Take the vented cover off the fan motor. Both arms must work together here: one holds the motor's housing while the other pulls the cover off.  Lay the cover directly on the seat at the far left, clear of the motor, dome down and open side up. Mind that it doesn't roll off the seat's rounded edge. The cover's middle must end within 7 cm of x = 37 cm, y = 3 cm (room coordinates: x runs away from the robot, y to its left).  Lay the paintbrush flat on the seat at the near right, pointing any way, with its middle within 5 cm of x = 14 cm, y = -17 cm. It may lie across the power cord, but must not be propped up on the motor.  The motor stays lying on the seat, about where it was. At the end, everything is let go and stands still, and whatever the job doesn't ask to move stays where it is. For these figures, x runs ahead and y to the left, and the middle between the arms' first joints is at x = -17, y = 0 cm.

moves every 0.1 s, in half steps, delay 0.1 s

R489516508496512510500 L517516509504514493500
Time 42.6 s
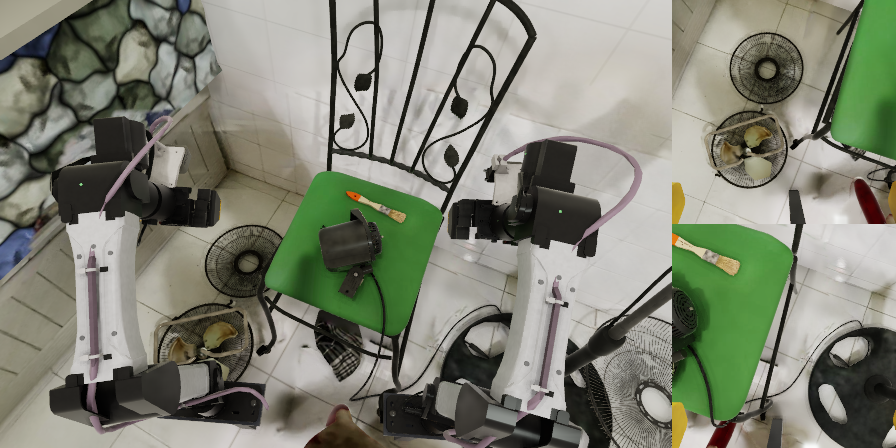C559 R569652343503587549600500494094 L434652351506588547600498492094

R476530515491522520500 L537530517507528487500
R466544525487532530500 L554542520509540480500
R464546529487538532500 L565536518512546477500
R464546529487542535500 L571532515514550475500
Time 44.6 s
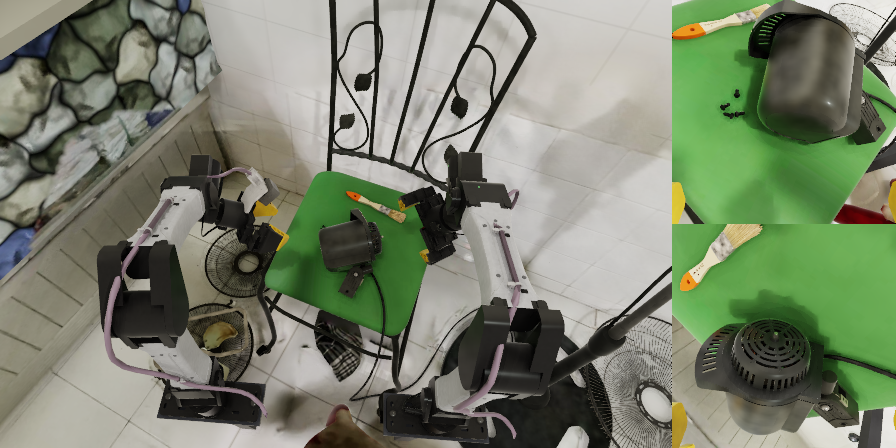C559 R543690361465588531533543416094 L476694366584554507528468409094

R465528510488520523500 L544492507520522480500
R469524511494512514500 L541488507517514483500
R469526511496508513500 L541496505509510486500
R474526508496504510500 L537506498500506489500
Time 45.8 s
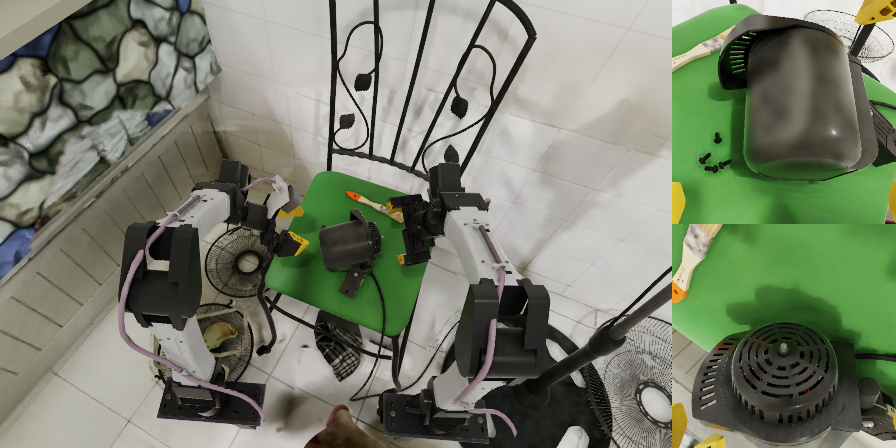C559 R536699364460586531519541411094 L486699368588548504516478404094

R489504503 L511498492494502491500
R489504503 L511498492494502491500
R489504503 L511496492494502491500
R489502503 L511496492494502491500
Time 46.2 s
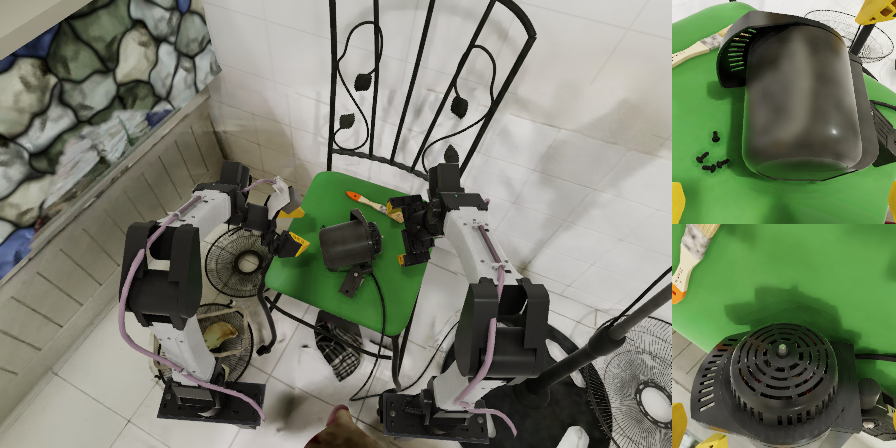C559 R536700364460586530519540410094 L486699368588548504517477404094

R490502504 L510496493496502493500
R493502501 L511496492496504493500
R493502501 L511494492496504493500
R493502501 L511494492496504493500
R493502501 L510494493496502493500
R493500501 L510494493497502491500
R493500501 L510494493496504493500
R493500501 L510494493496504493500
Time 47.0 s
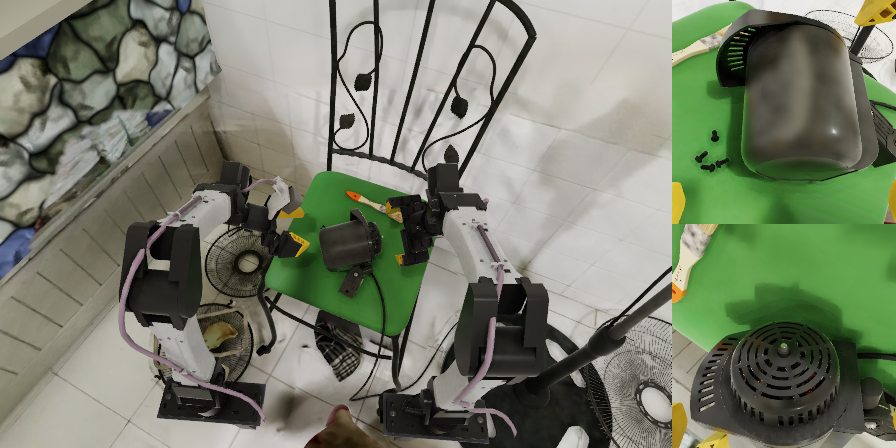C559 R536700365459586530519541411094 L486699368588548504517477404094

R496502501 L511494494497504491500
R496502501 L511492494497502491500
R496502501 L510492493496502493500
R496500501 L510494493496504493500
R496500501 L510494493497504491500
L511492494497504491500
L510494493497504491500
L510494493497502491500
R487526513 L538502493496504490500
R480546522 L559508492493506490500
R479560521496500499500 L569512485487506490500
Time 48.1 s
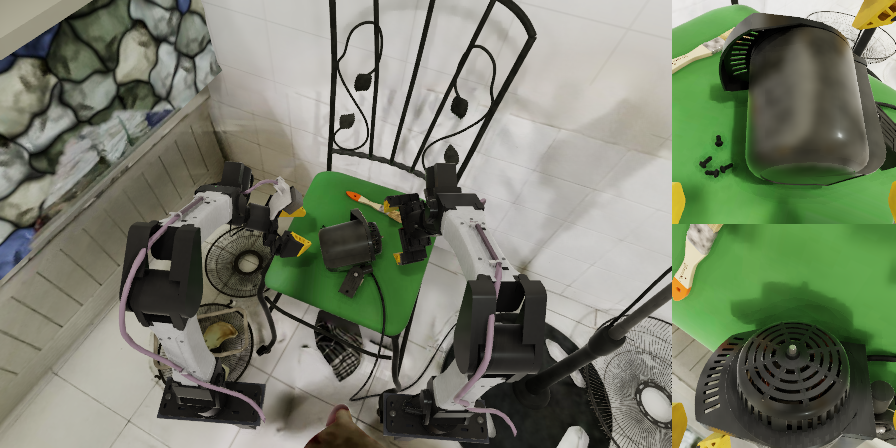C559 R534701367458585532519543411094 L488700368588547504516480403094

R489544506493502496500 L545512483483504491500
R489530506496502496500 L531520486483500494500
R489524508 L527524490487498496500
R489528508 L528526489489500497500
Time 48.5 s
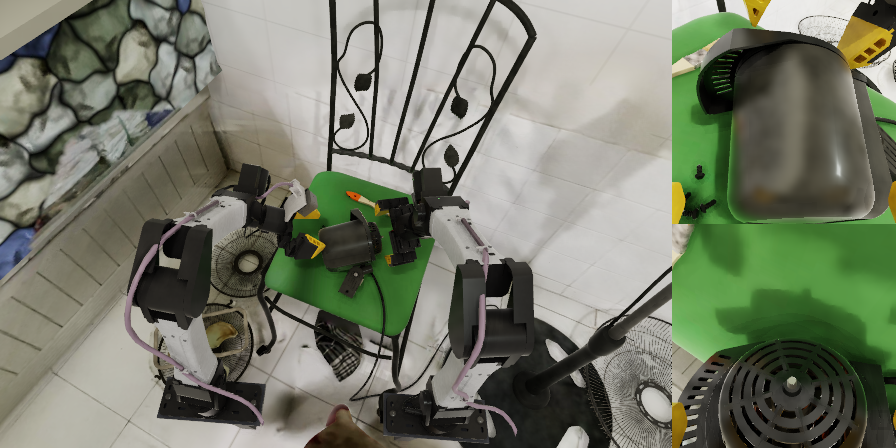C559 R530708369457585530520541411094 L496702368589546502514478403094

R491530503496504496500 L526528486487500501500
R497522500499504496500 L516522490490498501500
R499516501499504496500 L514520492492498500500
R499516501499504496500 L514518492492500500500
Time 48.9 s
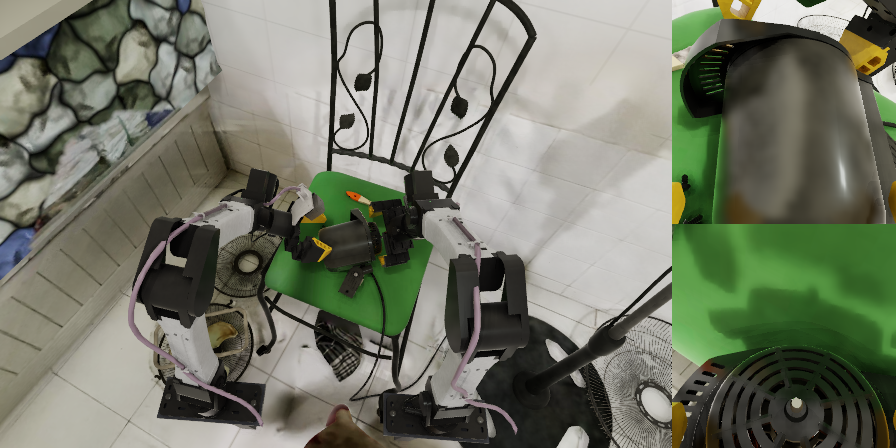C559 R527712370457585529519541411094 L499705367589546502514477404094

R496516504500504494500 L516520490492500500500
R496518501500504494500 L516520490493502499500
R500514500497504494500 L511516492493500499500
R503510500497502497500 L510516490
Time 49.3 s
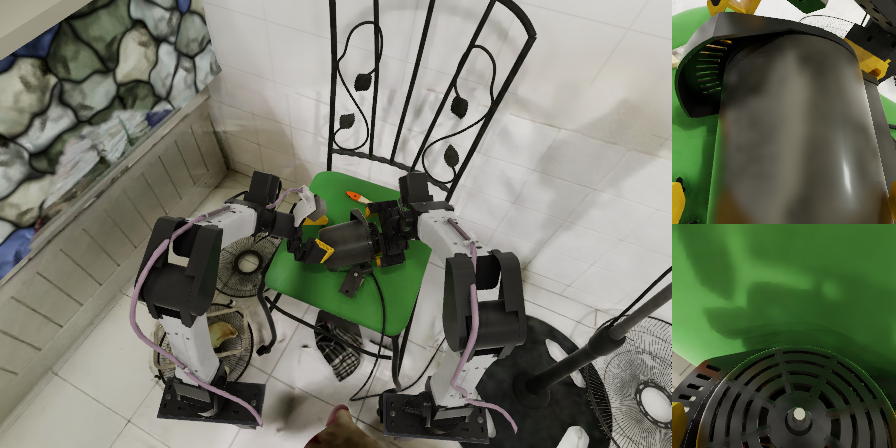C559 R525714370457585530519541411094 L500706367589545502515475404094

R504506501 L509516492
R504502501 L509516492
R504500501 L509516492
R504500501 L507516490
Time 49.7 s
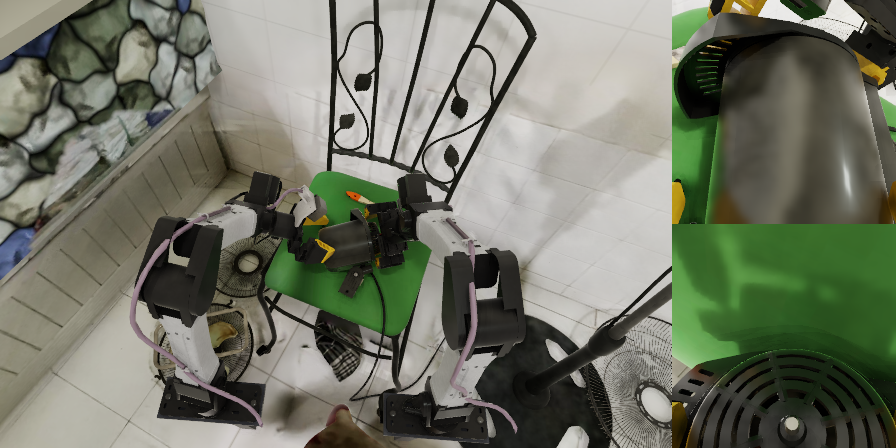C559 R525714370457585529519540410094 L500706367589545502515475404094

R504500501 L507516490
R504500501 L507516490
R504500501 L507516490
L509516492
L506514492
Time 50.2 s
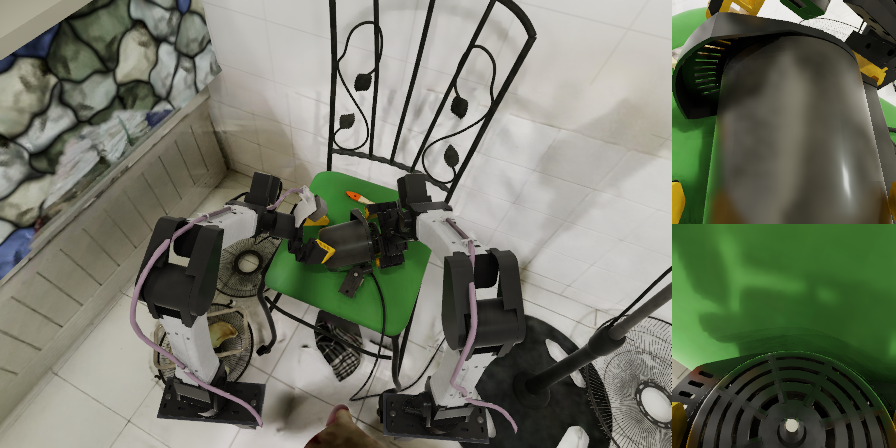C559 R525714370458586529519540410094 L501706367589545502515474404094

L501512496
L500510497
L500510497
L500510497
L500510497
L500510497
L500510497
L500510497
L499508499
L500508497
L500508500
R501498501500500500471 L499512499500500503475
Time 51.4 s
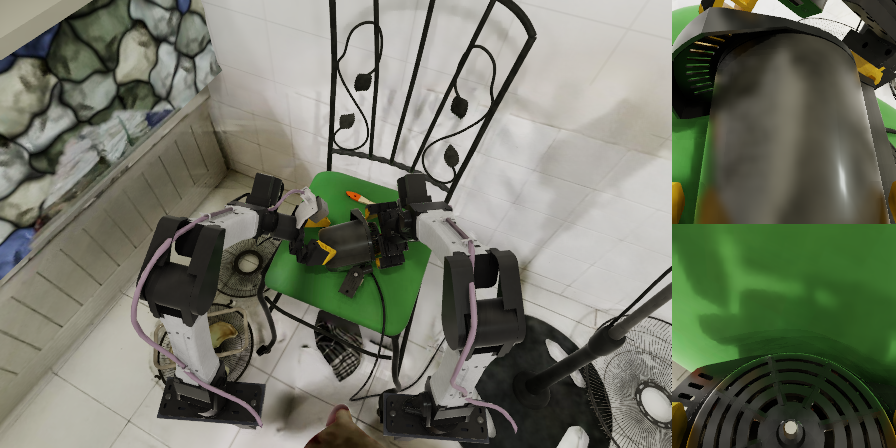C559 R525715370458586529519540410094 L501707366590545501514473405094

R500496503500500500471 L500516497500500503475
R500494506501500501485 L499516504501500504484
R500494506501500501485 L497516503501500504484
R503496506501500501485 L496512504501500504484
R506496506 L496508504
R517492509 L490510504
R530490510 L483510503
R539484515 L477510503504498504490
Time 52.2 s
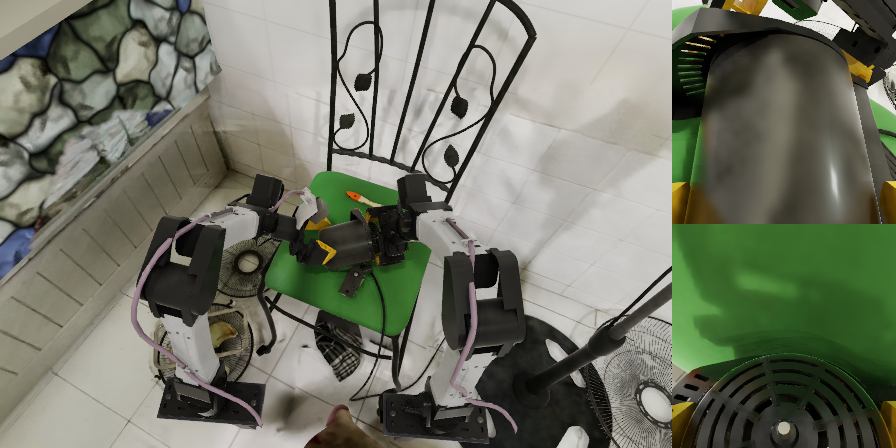C559 R526715370458586529520539410081 L501707365590543499513472405086

R552480516 L472510503504500504490
R566476519 L475512500
R580470528507506499490 L473510504504498504490
R594464536510508496490 L473510510503496506490
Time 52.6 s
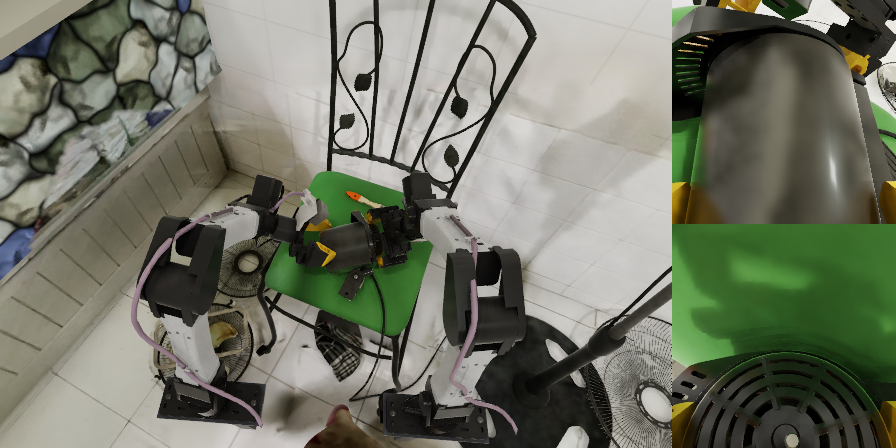C559 R526714368453585523523537410081 L502706364591542497510472405085

R606458542511512492490 L472510511503494506490
R594450542513510496490 L473512512504494507514
R548446529510498507490 L473512512501492507510
R522452517503492520490 L470482518504492504508
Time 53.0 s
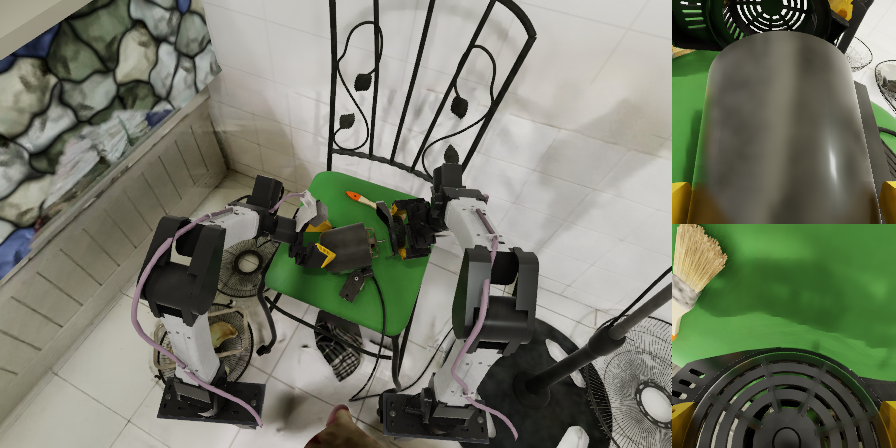C559 R541709371457586526517536408080 L501707363590543496509472404089

R514454517500492531490 L472444522510494502500
R508464517504494527490 L474442525513494499500
R501464516505492528490 L487406538530496490500
R497458511503492531490 L497378542538498485500
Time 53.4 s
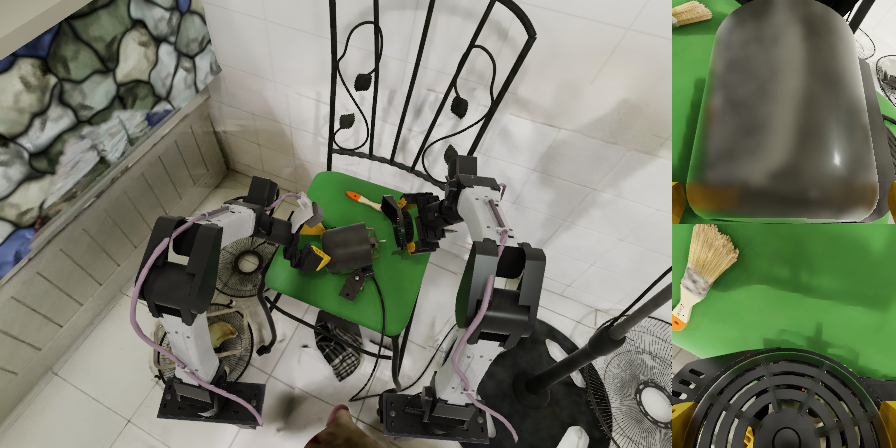C559 R543705372448583521515533407080 L498709363588547496513468406093

R501460516503494531490 L497372542540498483500
R500458517504496533490 L504366550543498481460
R497456514504494535490 L512368550541498479460
R496458513505496534490 L511380543534498481471
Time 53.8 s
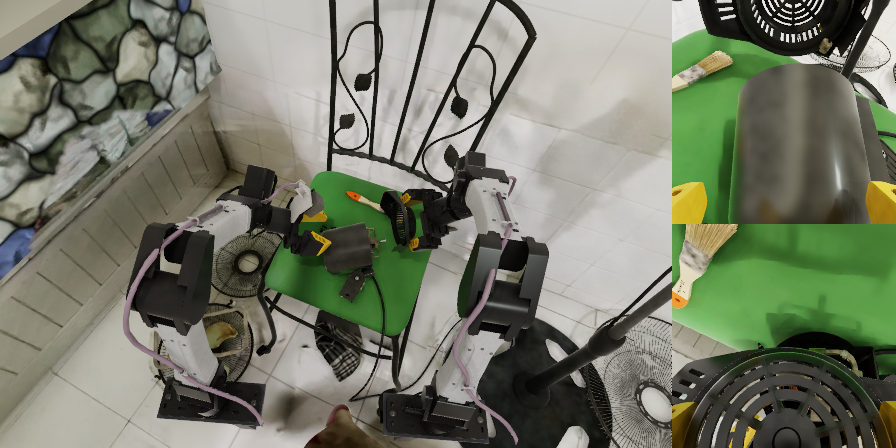C559 R542700371437576515513529405080 L499697369590543506513485402054

R494458514505496534490 L524380541531500480490
R491454511504496535490 L535380544533502479495
R493458513507496533490 L535390539531502480500
R494460514507498533490 L546412533527502482500
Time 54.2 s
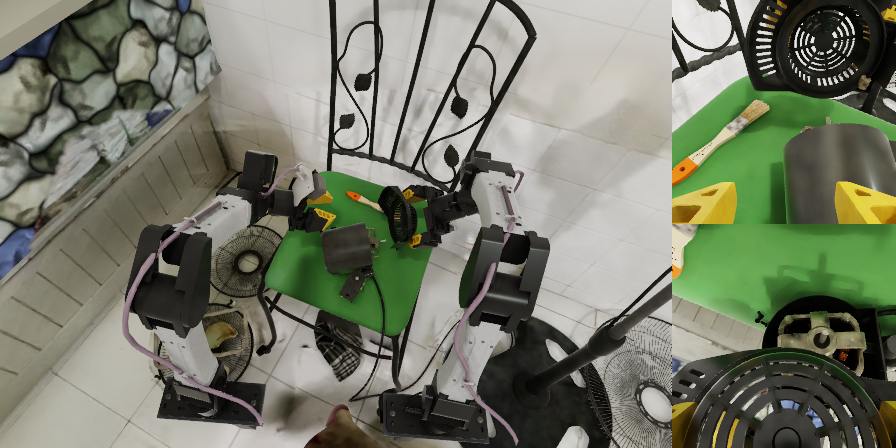C559 R541696371427567511511527404080 L504686377593535513514501401044

R493460513505498531490 L548434532521502485500
R493462513505500531490 L548446532517500486500
R496466516508500526490 L535460527511498489500
R497470514508500526490 L527468524507498493500
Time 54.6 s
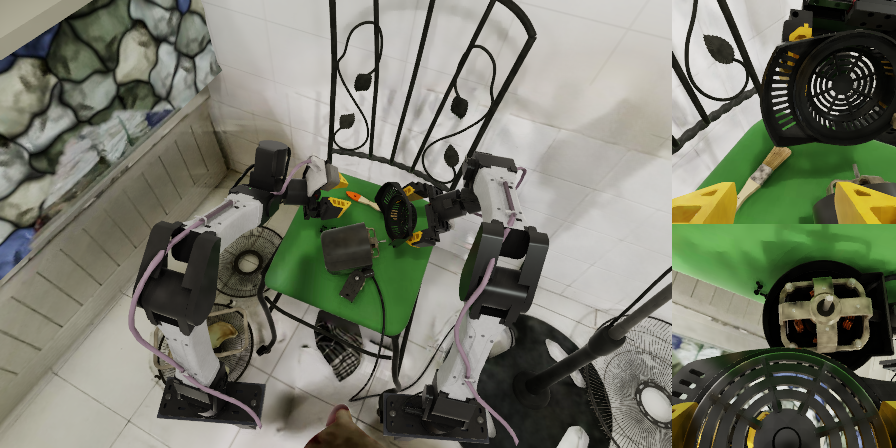C559 R539693370420560507510525404080 L511682380595528515513511401044

R498472513508502523490 L524470521506498494500
R500474514508502523490 L522470520507500493500
R501474513508502520490 L518468519507500493500
R503476514507504518490 L515466519509500494500
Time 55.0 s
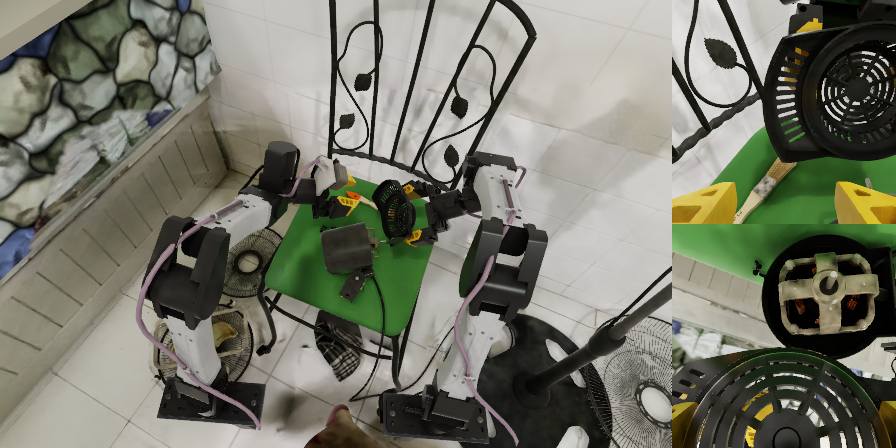C559 R537691370416554505509524403080 L515683382595527516513511402044

R503476514507504518490 L515464519509500494500
R503476514507504518490 L517464517509500494500
R504478516507504518490 L515464516509500494500
R507480516508504514490 L511464514509500494500
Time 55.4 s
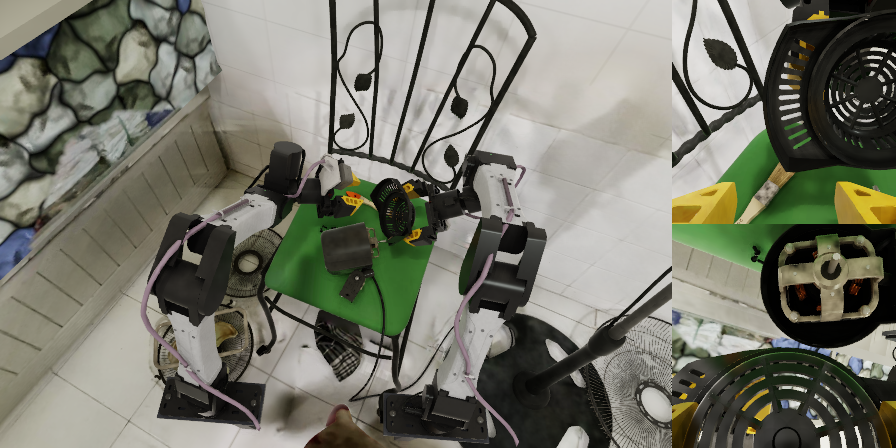C559 R536690369413550504509523403080 L517684383595527516513512402044

R508482514510506513490 L506460514509500494500
R508482514510506510490 L501460513509500494500
R508484514507506510490 L501458513509500494500
R510484513507506510490 L501458510507500493500
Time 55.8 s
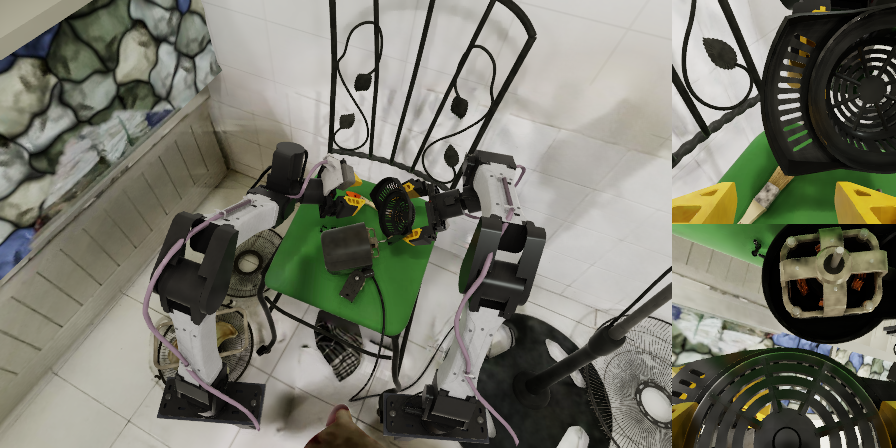C559 R536690370413548504509523403080 L518685383595527516513512402044

R508484514508506509490 L501458510507500493500
R508484514508506509490 L501460510506500494500
R508484514508506509490 L500462508507500496500
R508484514508506509490 L500462508507500496500
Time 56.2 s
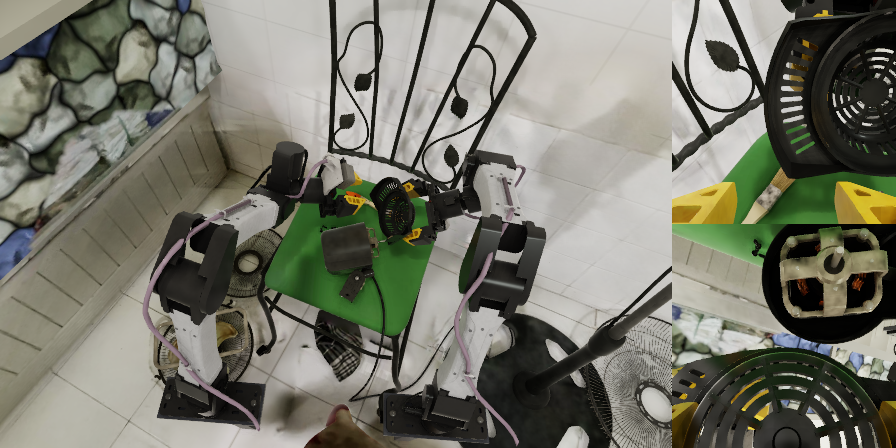C559 R536690370413548504509523403080 L518684384595526517514512402044

R510484513508506509490 L500462508507502496500
R510484513507506510490 L501462507507502496500
R508484514508506509490 L501462507507502496500
R508484514508506509490 L501462507507502496500
R508484514508506509490 L501462507507502496500
R508484514508506509490 L501462507509502494500
R508484514508506509490 L501460507509502494500
R504492507504502504490 L521448516509500489500
R501500501500500500490 L537436523510500485500
R500500500 L535440522507500487500
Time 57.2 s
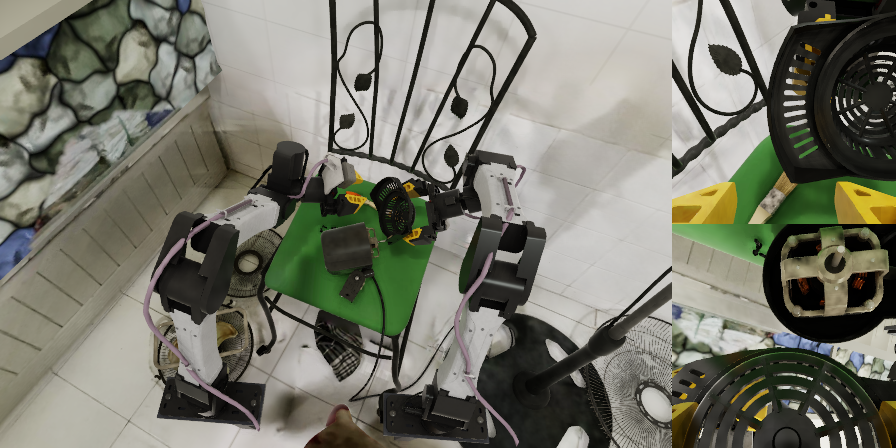C559 R536689370412548504508523403080 L521682385596523518514515402044

L535452519503500489500
L532458519504498487500
L532462519502498487500
L527466516500498492500
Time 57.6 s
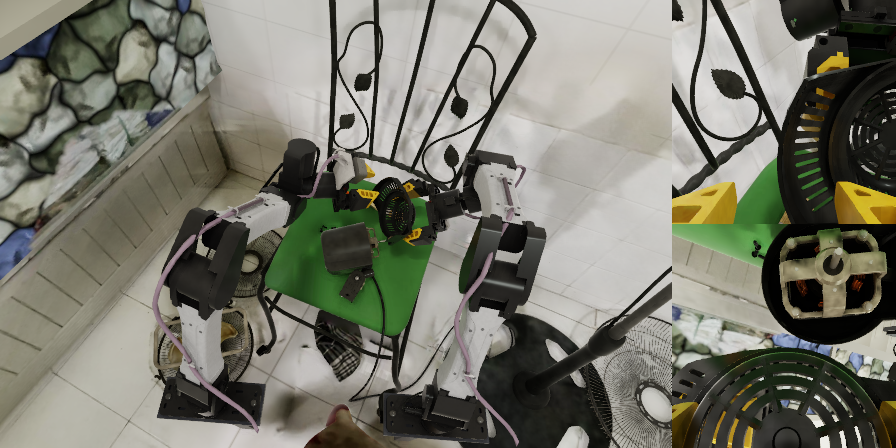C559 R536690370413549504509523403080 L526681386597519517515515402044

L522464517501498493500
L520460517504498493500
L513464513506498494500
L503470509504500496500
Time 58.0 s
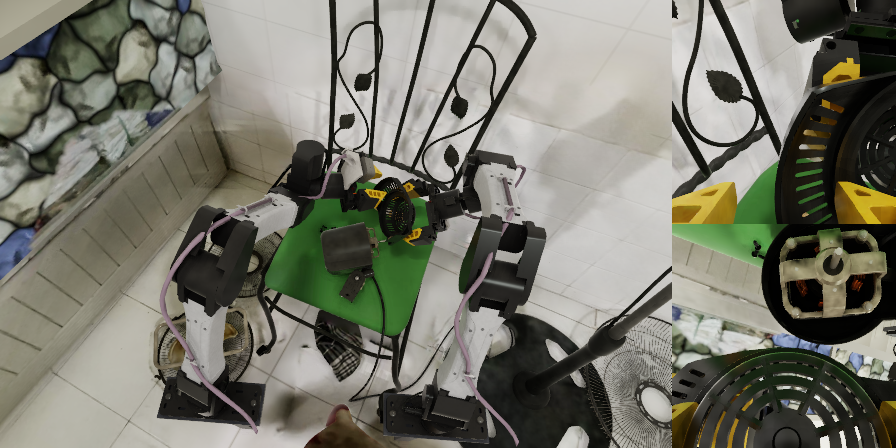C559 R536690370413549504509523403080 L530682387597519518515512402044

L499474507504500496500
L497476506501500496500
L497478506
L497476506
L497476506
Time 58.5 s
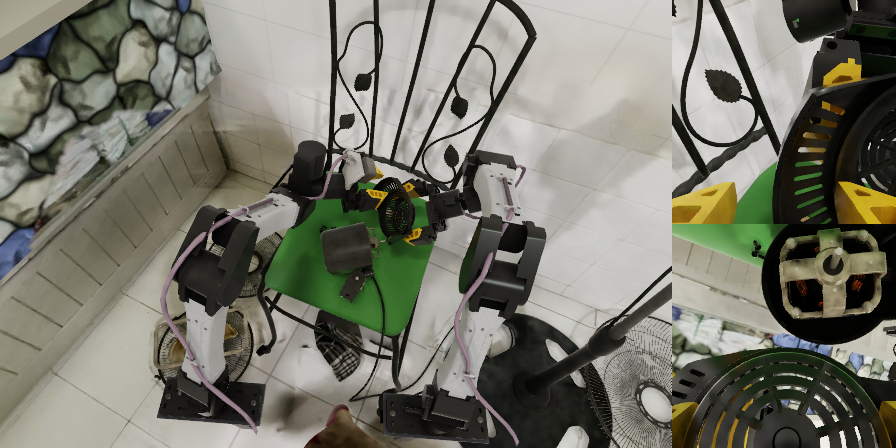C559 R536690370413549504509523403080 L531682387597519518516512402044

L497476506
L497476506
L497476506
L497478506
L497478506
L499478504
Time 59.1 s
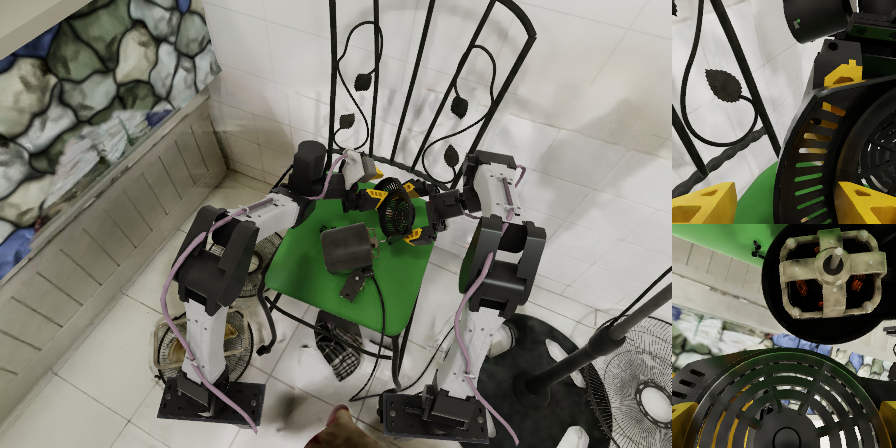C559 R536690370413549504509523403080 L531682387597519518516511402044

L499480504
L499478504506500497500
L500482503
L500484503
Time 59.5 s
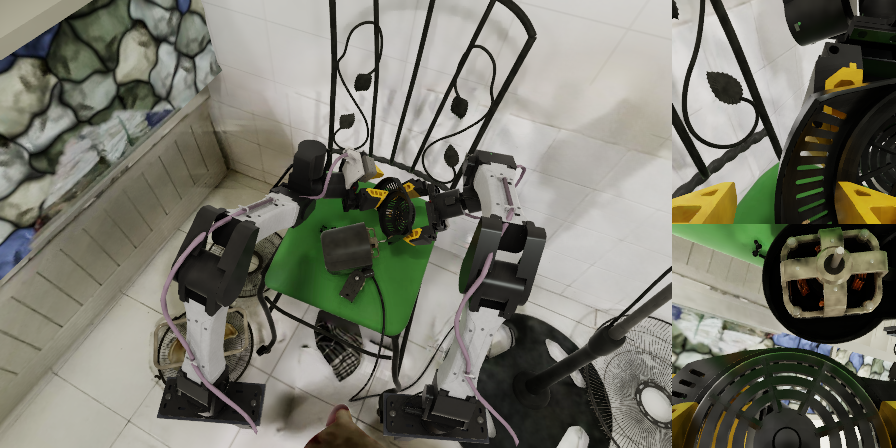C559 R536689370413548504509523403080 L531682387597519518516511402044

L499484501
L499484501
L499484501
L499484501
L499484501
L499484501
L499484501
L499486501
L500486500
L501490499
L500490500
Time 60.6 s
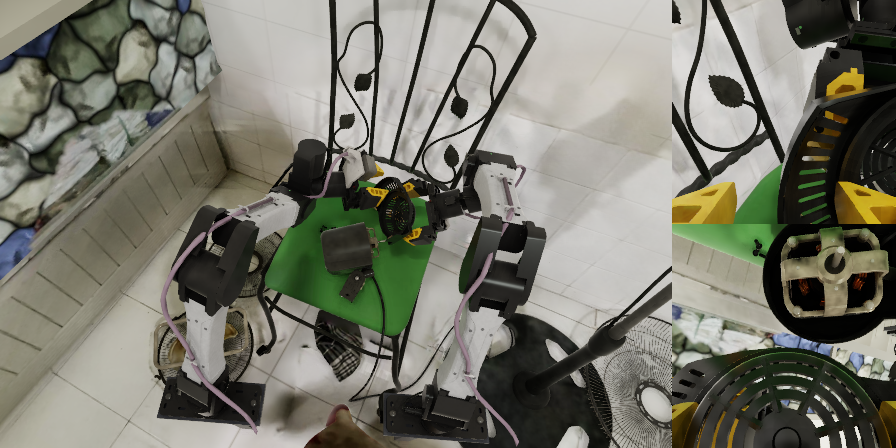C559 R536689370413548504509523403080 L531681387597518518516512402044

L499492499
L499492499
L500492497
L500492497
L500492497
L500492497
L500492497
L500494497
L499494499
L499494499
L500494497501502499460
L500494497501502499460
L500494497501502499479
L501494499501500501495
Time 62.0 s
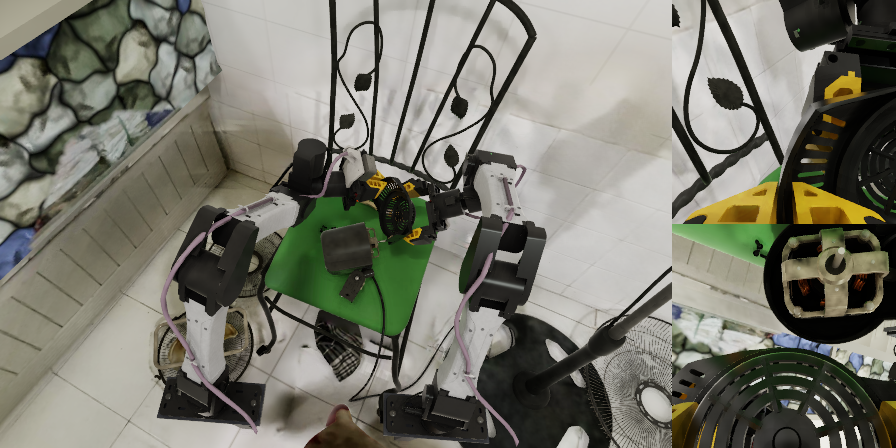C559 R537689370413548504509524403080 L531680387597518517516511402005

L501494499
L500494500
R500502500500500500515 L499494501
R500502500500500500515 L499494501
